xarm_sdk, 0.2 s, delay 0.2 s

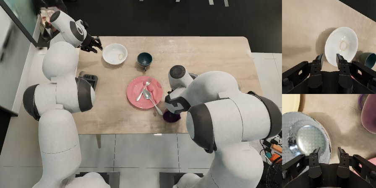R 521 -219 69, 13 -23 -96, -48 84 -26, 42. L 767 278 131, 10 -41 -90, 24 -87 43, 32. Camera 80 24 1094, 38 -1 -92, 1 -100 2
right.set_servo_cartesian([520.6, -219.1, 68.8, -164.8, -0.1, -150.1])
right.set_gripper_position(418)
left.set_servo_cartesian([767.2, 277.7, 131.4, 154.7, 0.5, 15.1])
left.set_gripper_position(321)

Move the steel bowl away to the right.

right.set_servo_cartesian([516.7, -218.9, 68.9, -165.0, 0.0, -150.2])
right.set_gripper_position(421)
left.set_servo_cartesian([767.2, 277.5, 131.4, 154.8, 0.4, 15.1])
left.set_gripper_position(322)
